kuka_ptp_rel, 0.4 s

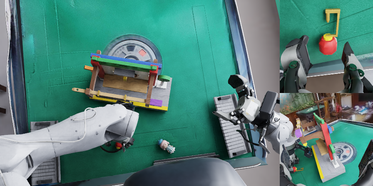R joints 48 22 -78 -117 -38 -31 -33, 338 -216 291, 62 77 17, 78 -59 -21, 120. L joints 23 -62 8 -99 9 48 -75, 241 105 27, -22 9 -97, -41 -91 1, 52. Camera 216 33 1147, 17 -2 -98, -13 -99 0

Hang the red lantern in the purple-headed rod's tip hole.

R: GRIP(120.6)
L: PTP_REL {A1 -0.94, A2 -0.58, A3 3.16, A4 1.05, A5 -3.81, A6 -0.27, A7 4.38}
L: GRIP(48.2)
